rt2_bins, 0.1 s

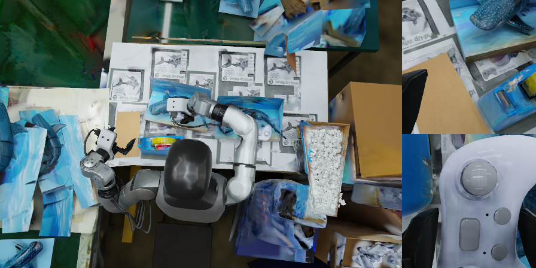R 269 76 132, -8 41 -91, 100 4 -7, 53. L 155 274 197, 74 -33 -58, -38 -92 2, 82. Camera 15 -24 1111, 19 2 -98, 11 -99 0

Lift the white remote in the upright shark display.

0 126 128 115 127 129 128 124 128 128 128 128 128 128 0
